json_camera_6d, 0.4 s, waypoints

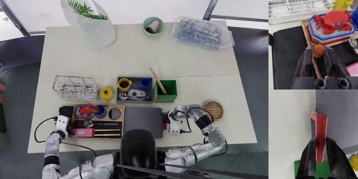R 157 159 1043, -35 34 87, -94 -14 -32, 15. L -313 158 1053, 28 -46 84, 95 29 -15, 18. Camera 1103, 0 -37 -93
{"right": {"position": [0.157, 0.159, 1.043], "rotation": [-0.015, 0.929, -0.370, -0.938, -0.141, -0.316], "gripper": 0.015}, "left": {"position": [-0.313, 0.158, 1.053], "rotation": [0.173, -0.839, -0.517, 0.946, 0.288, -0.151], "gripper": 0.018}}

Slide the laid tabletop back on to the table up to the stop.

{"right": {"position": [0.156, 0.159, 1.043], "rotation": [-0.012, 0.929, -0.371, -0.938, -0.140, -0.319], "gripper": 0.000}, "left": {"position": [-0.357, 0.150, 1.050], "rotation": [0.166, -0.833, -0.528, 0.956, 0.267, -0.121], "gripper": 0.011}}
